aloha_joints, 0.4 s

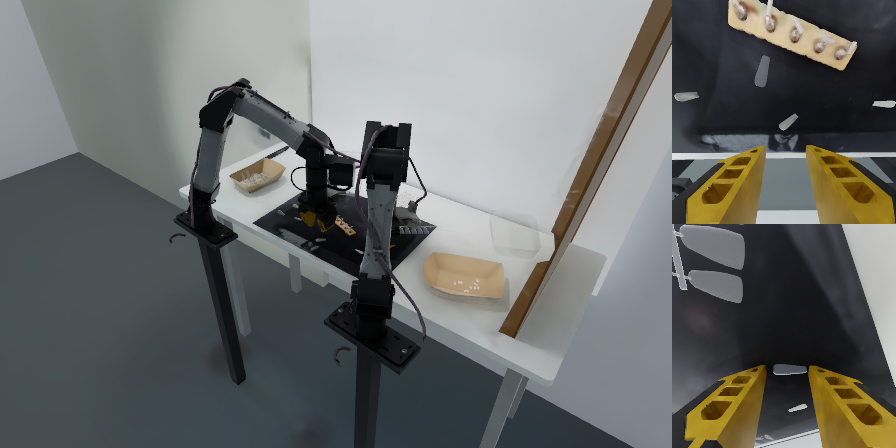R joints 31 111 70 -51 0 65, 285 -135 13, -3 -1 -100, -56 -83 2, 41. L joints -59 109 78 -59 0 -62, 179 16 55, 0 1 -100, 6 -100 -1, 39. Camera -539 -682 777, 61 54 -58, 66 -75 -1
[-1.025, 1.904, 1.355, -1.036, 0.007, -1.080, 0.42, 0.543, 1.943, 1.227, -0.884, 0.002, 1.135, 0.44]

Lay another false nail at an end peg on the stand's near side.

[-1.022, 1.924, 1.371, -1.036, 0.007, -1.482, 0.42, 0.541, 1.946, 1.217, -0.883, 0.005, 1.133, 0.44]
